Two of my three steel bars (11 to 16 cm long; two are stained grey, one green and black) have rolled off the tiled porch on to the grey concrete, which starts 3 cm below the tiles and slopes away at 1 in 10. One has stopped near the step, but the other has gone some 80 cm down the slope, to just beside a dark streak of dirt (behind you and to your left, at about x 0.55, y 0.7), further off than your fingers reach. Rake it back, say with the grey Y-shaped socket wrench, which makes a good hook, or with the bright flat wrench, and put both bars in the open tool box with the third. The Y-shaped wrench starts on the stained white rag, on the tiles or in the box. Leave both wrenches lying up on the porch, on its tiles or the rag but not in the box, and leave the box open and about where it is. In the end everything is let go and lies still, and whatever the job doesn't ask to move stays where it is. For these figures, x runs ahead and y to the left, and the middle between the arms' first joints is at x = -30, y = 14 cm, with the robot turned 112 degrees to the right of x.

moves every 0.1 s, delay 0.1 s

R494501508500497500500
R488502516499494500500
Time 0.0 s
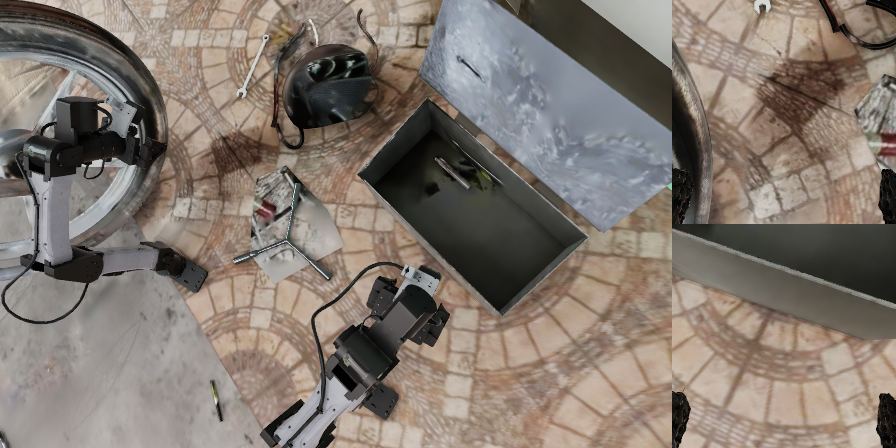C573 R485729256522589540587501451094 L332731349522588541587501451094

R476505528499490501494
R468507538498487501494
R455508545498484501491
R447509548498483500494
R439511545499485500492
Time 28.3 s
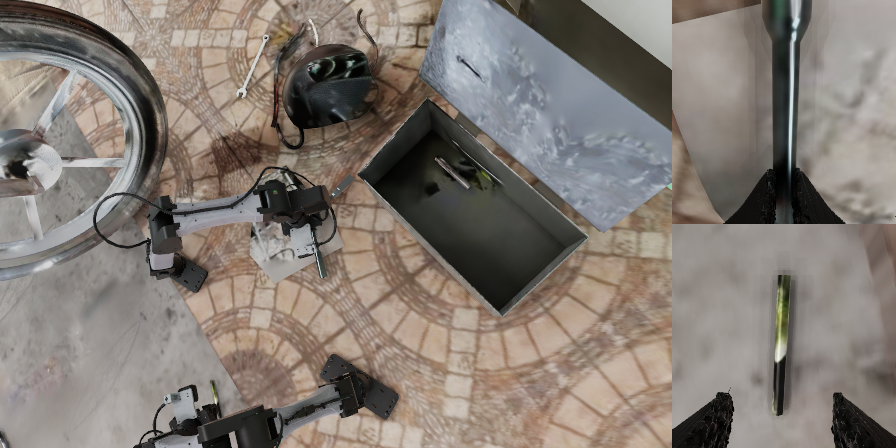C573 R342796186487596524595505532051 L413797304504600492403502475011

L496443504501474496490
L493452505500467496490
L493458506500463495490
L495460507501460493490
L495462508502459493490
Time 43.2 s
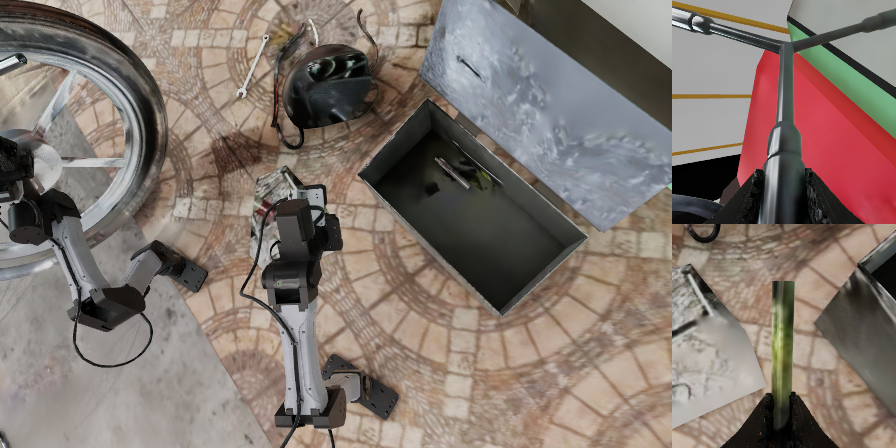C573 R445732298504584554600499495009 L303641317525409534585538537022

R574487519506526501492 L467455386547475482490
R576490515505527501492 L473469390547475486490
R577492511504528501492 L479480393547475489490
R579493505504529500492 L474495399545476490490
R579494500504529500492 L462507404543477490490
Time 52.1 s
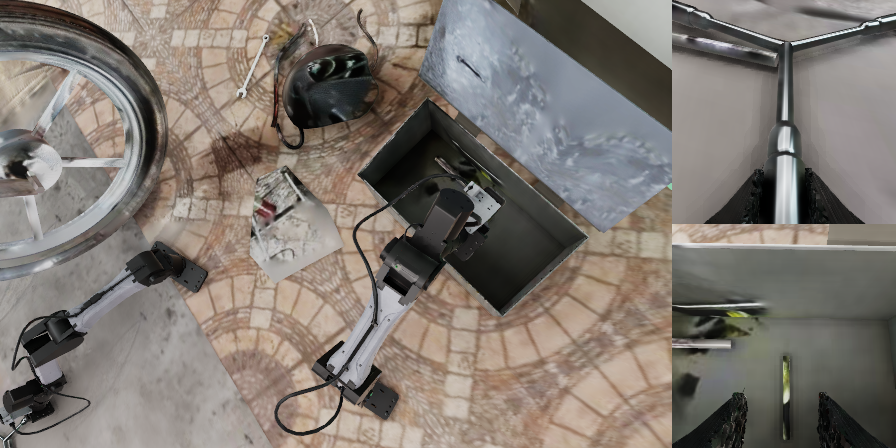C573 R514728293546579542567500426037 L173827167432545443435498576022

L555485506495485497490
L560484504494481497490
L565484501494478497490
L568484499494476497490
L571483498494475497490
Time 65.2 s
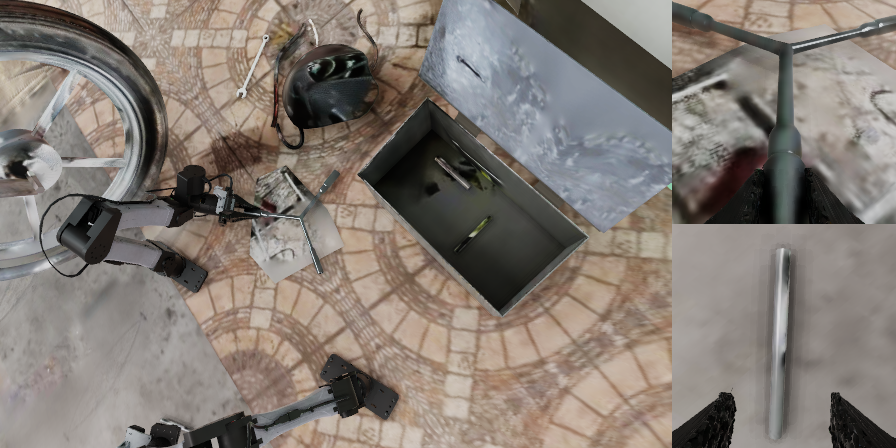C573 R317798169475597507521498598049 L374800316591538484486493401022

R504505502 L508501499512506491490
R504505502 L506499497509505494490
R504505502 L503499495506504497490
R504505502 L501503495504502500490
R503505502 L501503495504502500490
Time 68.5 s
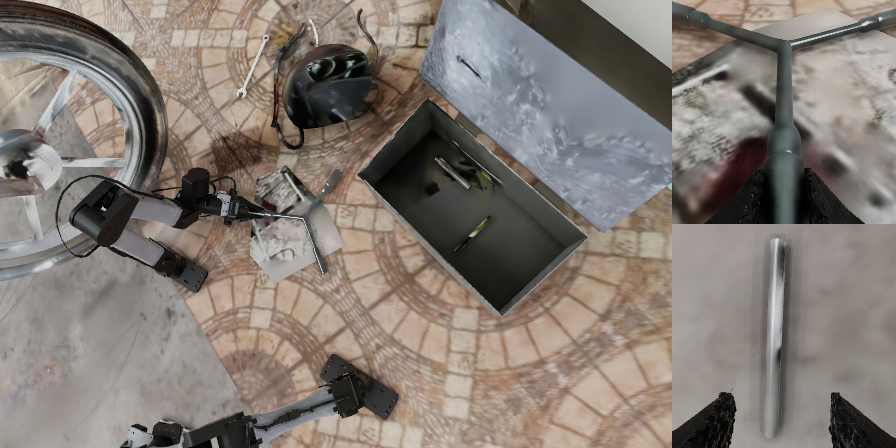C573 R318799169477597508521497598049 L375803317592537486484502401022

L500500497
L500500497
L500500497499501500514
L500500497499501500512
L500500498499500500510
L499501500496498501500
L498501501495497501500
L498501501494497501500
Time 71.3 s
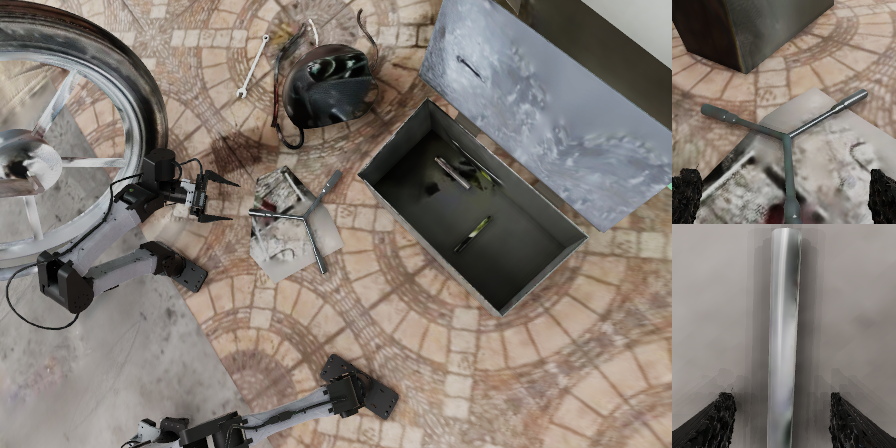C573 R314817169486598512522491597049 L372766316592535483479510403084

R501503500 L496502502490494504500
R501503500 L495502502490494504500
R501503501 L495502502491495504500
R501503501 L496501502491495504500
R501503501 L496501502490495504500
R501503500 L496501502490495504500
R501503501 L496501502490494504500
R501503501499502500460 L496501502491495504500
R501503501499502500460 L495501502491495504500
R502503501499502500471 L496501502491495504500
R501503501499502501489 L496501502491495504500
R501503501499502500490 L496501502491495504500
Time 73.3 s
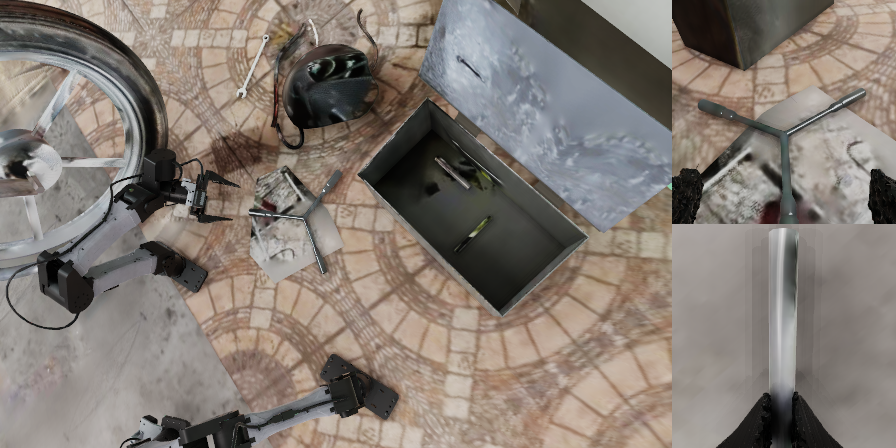C573 R322805177489598513524490597012 L372767316591537483480505402084

R528422576496504513490 L498498502496497501500
R534432572496502514490 L498497503497497501500
R536438565496500514490 L498497503498498500500
R540438557496499515490 L499497503
R543436553497498517490 L499496503
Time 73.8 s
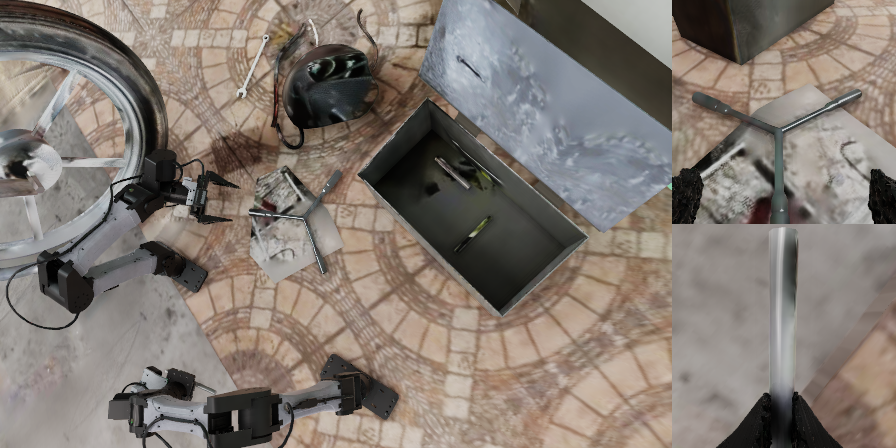C573 R339782211482597514534492594012 L372767316591537483481502402084

R547436552498500517490 L499496503
R550438552499502516490 L499496503
R551443554500506514490 L499496503
R554450556500509512490 L499496503
R554458559500514510490 L499496503
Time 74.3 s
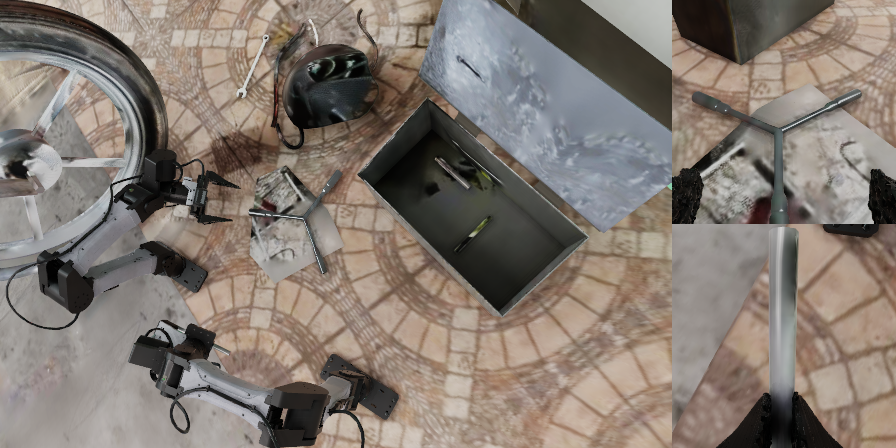C573 R360759239469593521547496588012 L371767316591537483481502402084

R552462562501518510490 L499496503
R550463563502521510490 L500496502
R547460565504523512490 L500496501
R551458562507525512490 L500497500
R555460560508526512490 L500497500
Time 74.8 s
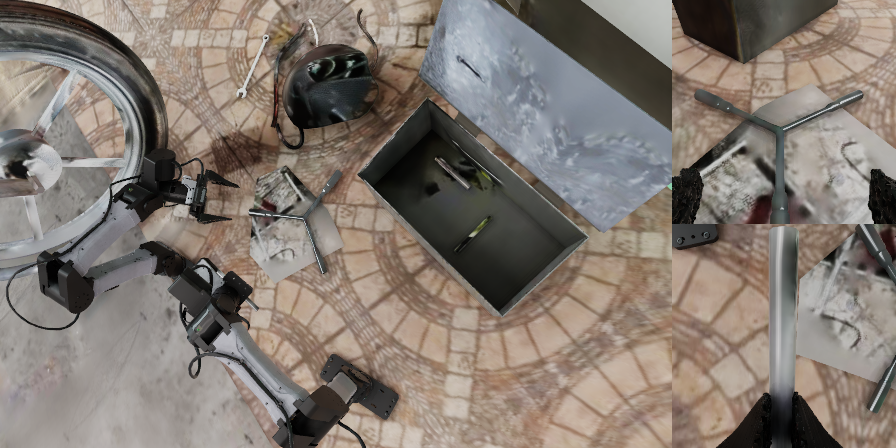C573 R385750269476591533576497565012 L371767316591537484482500402084

R561463554508526510490 L500497501
R565464551508526509490 L500497500
R570465545508526508490 L500497500
R572468541508525507490 L501497500
R576471532508525506490 L501497500
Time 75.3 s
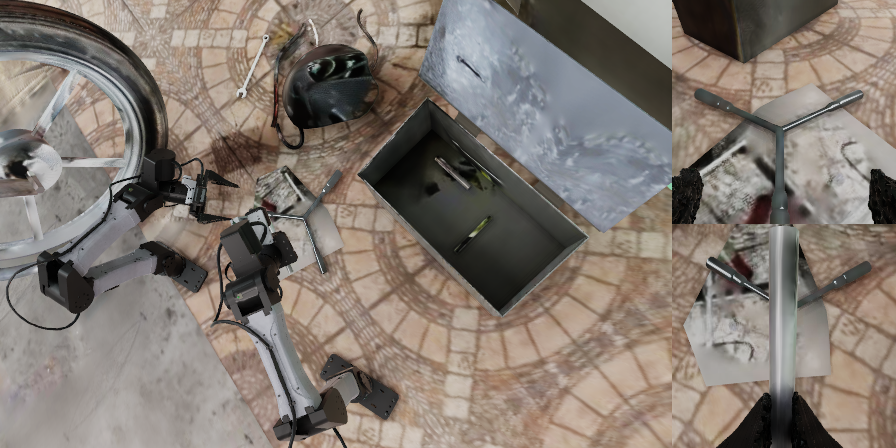C573 R417739290490587548596497526012 L371767316591537484483500402084

R578471526509525506490 L501497500
R580472519509525505490 L501497500
R582473516509525504490 L501497500
R582477512509524503490 L501497500
R582481509508524503490 L501497500
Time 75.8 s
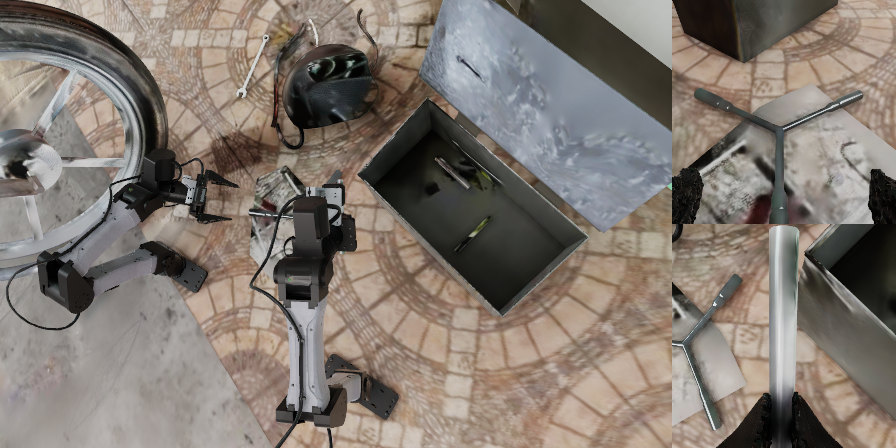C573 R455733297511585552599497485012 L371767316591537484483500401084

R582485504506523503490 L501497500
R582486501506523502490 L501497500
R581489495505523502490 L500497500
R580491489505523502490 L500497500
R579492482505523502490 L500497500
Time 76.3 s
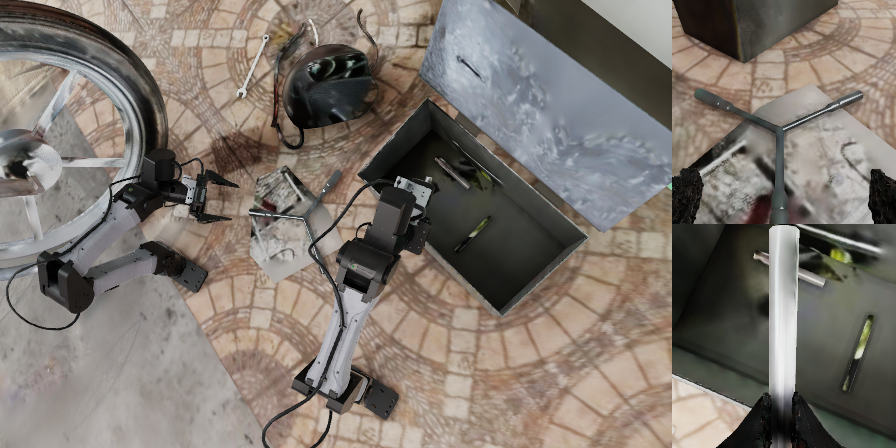C573 R492733295528586543587497451012 L371767316591537484483500401084

R579492476504523502490 L500498500
R571502474502521504490 L500498500
R564512474500519505490
R541531485496513509490
R523543496494508512490
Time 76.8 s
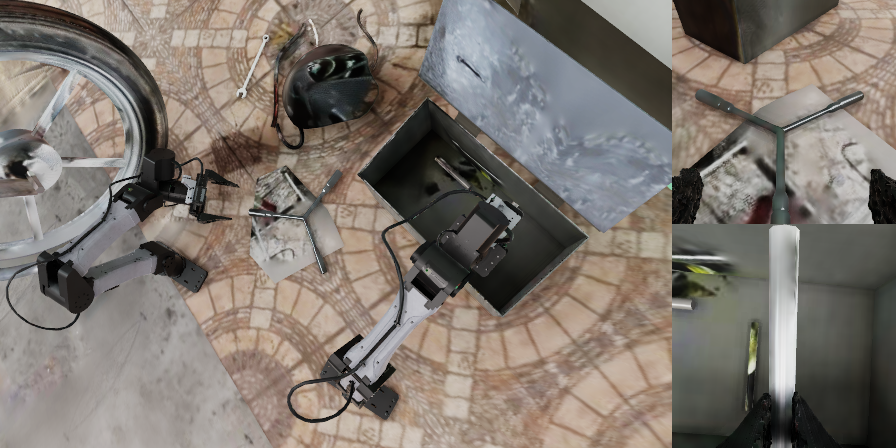C573 R524739282534590528569497427012 L371767317591537484483500401084

R509548505494504513490
R502548509495502512490
R500544508498502509490
R499544507499502507490
R500544508501502505490
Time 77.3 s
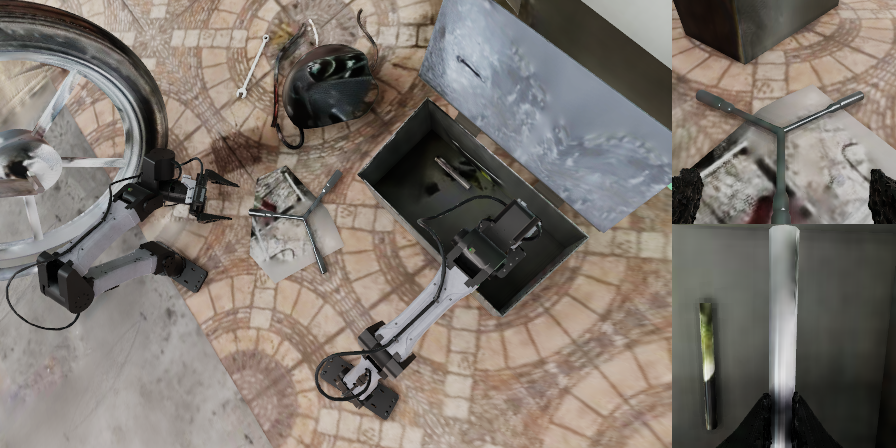C573 R525762281519598512568496427012 L371767317591537484483500401084

R504540512504502502490
R506533513506502499490
R506525514508502498490
R506517515509502497490
R506512514509502496490
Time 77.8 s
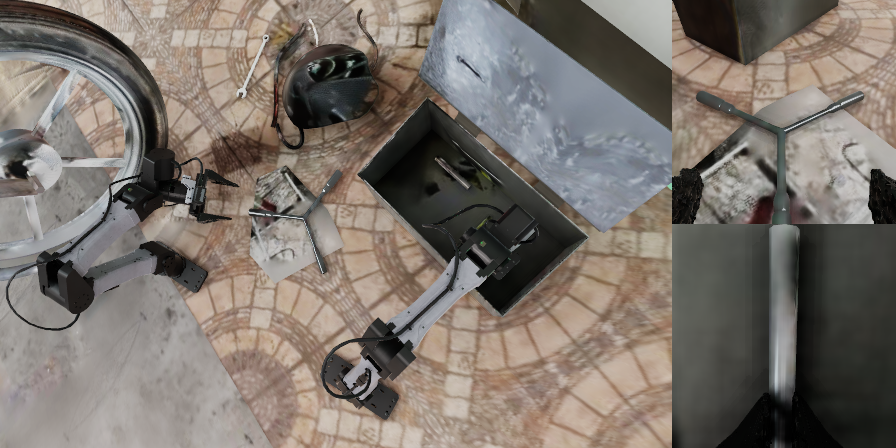C573 R525777281515599508568496427012 L371766317592537484482501402084

R502508512508502497490
R501506510507502499490
R501506509506502499527
R501506509506502500527
R500506510506502500521
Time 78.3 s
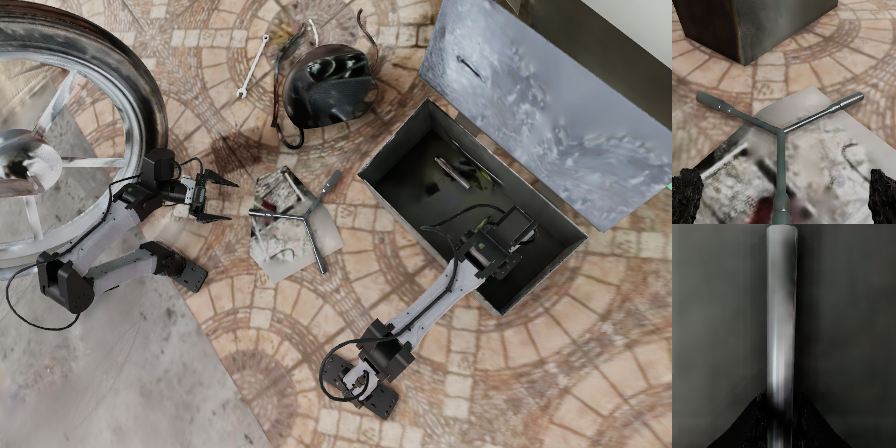C573 R527778281519598510567495426036 L371766317592537484482501402084

R496506511506501502500
R496506511506501502500
R496506511506501502500
R496506511506501502500
R496506511506501502500
R496496511506501501500
R496486511507501501500
R496466511508501500500
R497446511508501499500
R496429507509501496500
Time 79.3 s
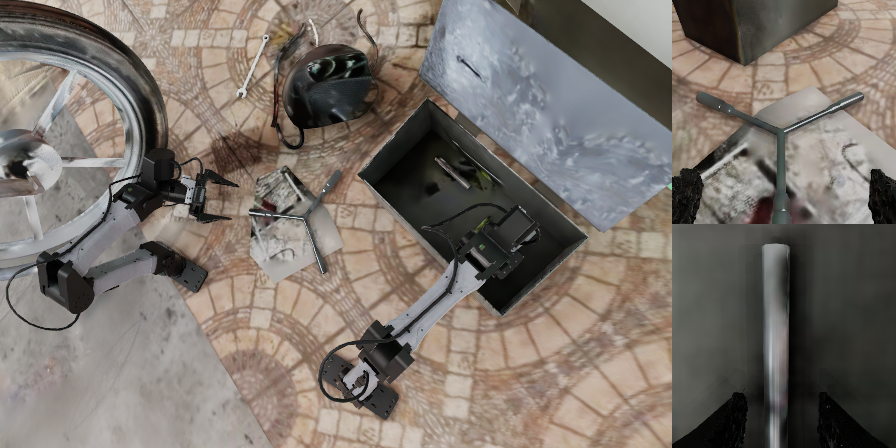C573 R528771283521597515567497426037 L371766317592537484482501402084

R490428501508501496500
R483434494509501495500
R481433492511500492500
R479428489515500488500
R478413488519500484500
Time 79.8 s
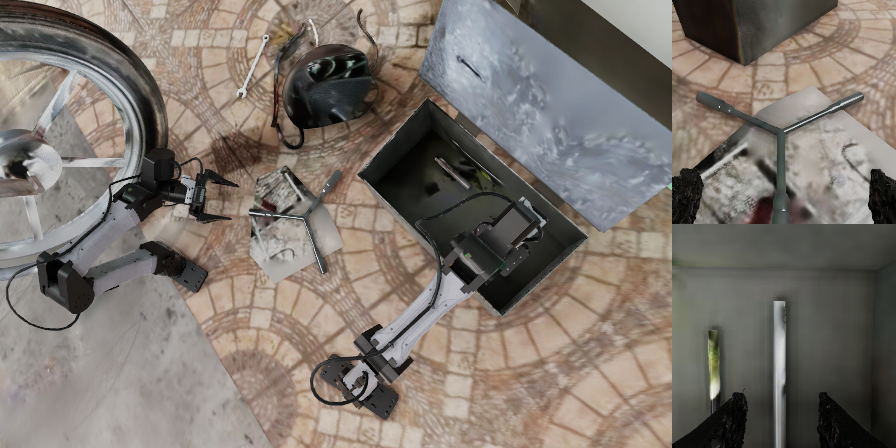C573 R528748283531592524567497425037 L371766317592537484482501402084

R468417479519499484521
R462430472518498485521
R458451468514498489529
R459459470513497490518
R468463479514495490518
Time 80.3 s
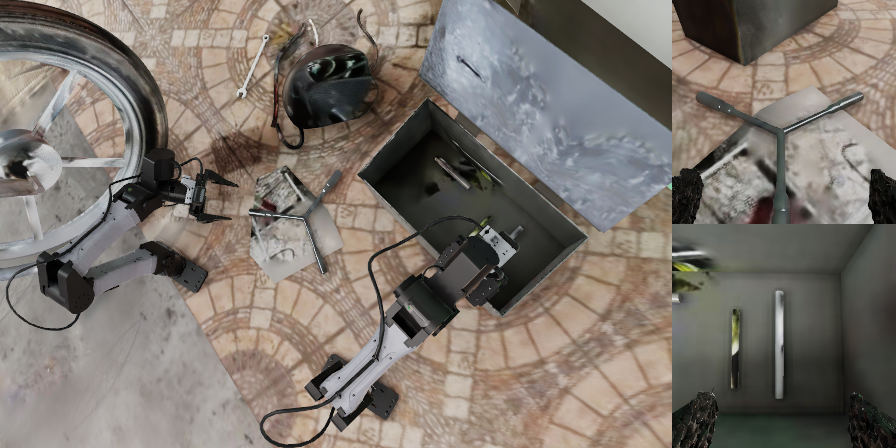C573 R514727269543583536566498425075 L371766316592537484482501402084

R473465485514493491509
R484471494512494492505
R492478501510495494500
R499487503506498496500
R501493503503500498500
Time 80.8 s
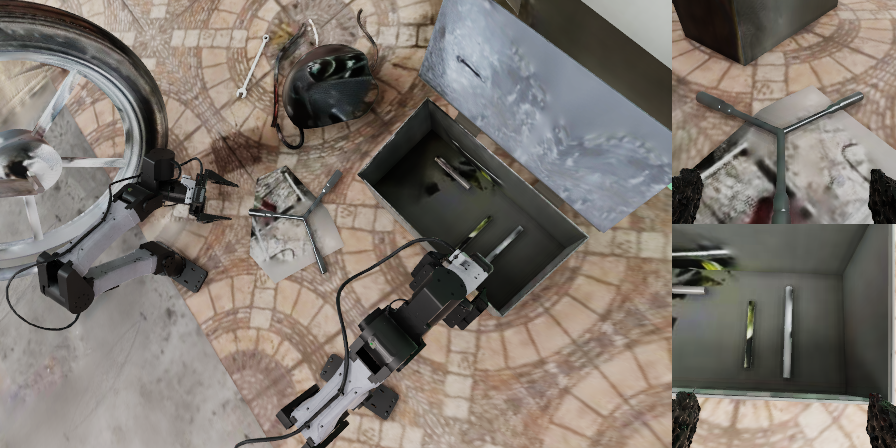C573 R507722265545578543569500428084 L371766316592537484482501402084

R501492503502500497500
R501492503503500497500
R501491502503501497500
R500490501503501497500
R500490501503501497500
R500490501503500497500
R500490501503500497500
R500490501503500497500
R500490501503500497500
R500490501503500497500
R500490501503500497500
R500490501503500497500
R500491501503500497500
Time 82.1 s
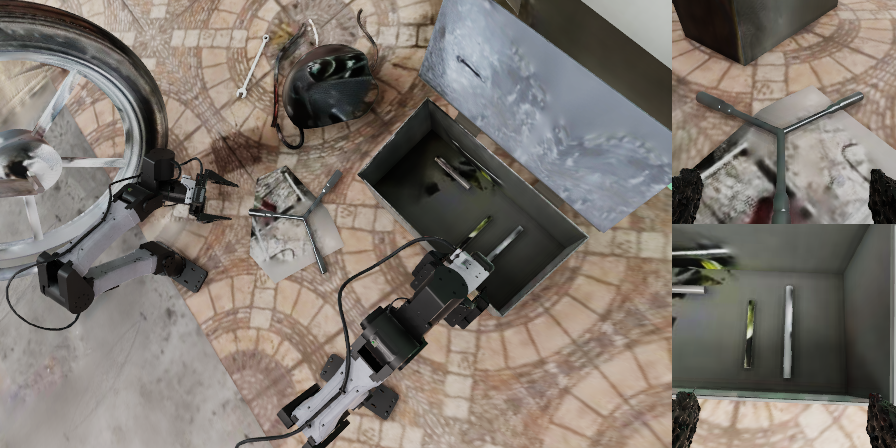C573 R507722265545578543569500428084 L371766316592537484482501402084

R500492501503500497500
R500493501503500498500
R500493501502500498500
R499494500
R499494500
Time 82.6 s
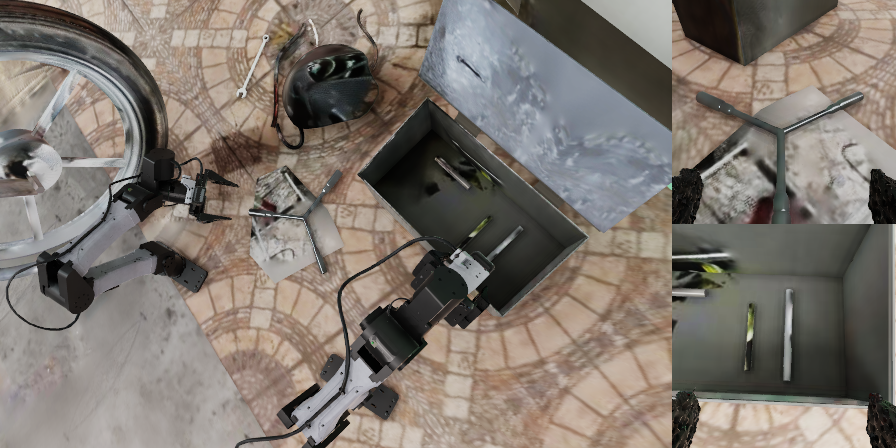C573 R507721266545578544569500428084 L371766316592537484482501402084

R499495500
R499495500
R499495500
R499495500
R499495500
R499495500
R499495500
R499495500
R499496500
R499497500
hold
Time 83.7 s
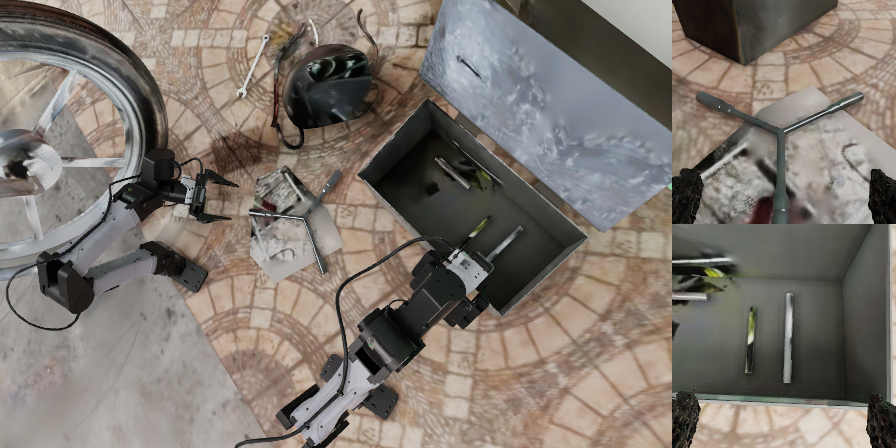C573 R507720266546577545569500428084 L371766316592537484482501402084

hold
hold
hold
hold
hold
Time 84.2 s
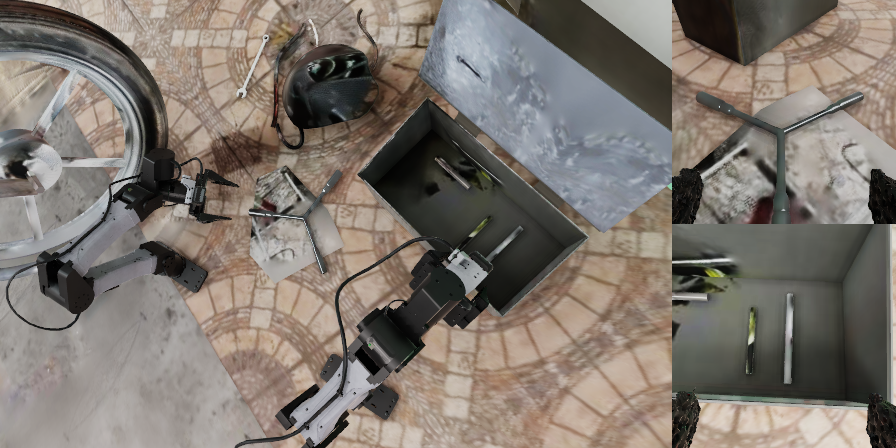C573 R507720266546577545569500428084 L371766316592537484482501402084

hold
hold
hold
hold
hold
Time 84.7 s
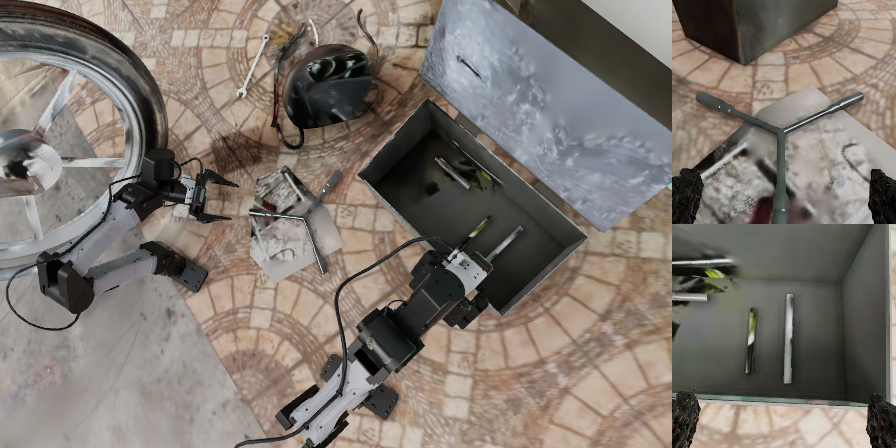C573 R507720266546577545569500428084 L371766316592537484482501402084

hold
hold
hold
hold
hold
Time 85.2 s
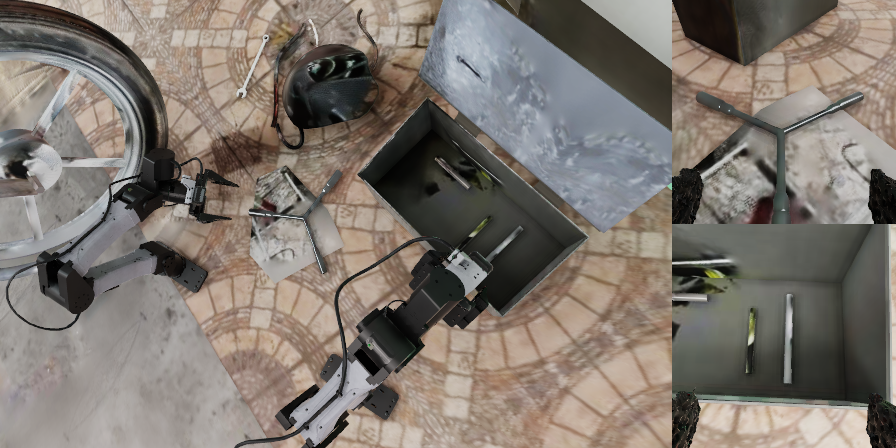C573 R507720266546577545569500428084 L371766316592537484482501402084

done
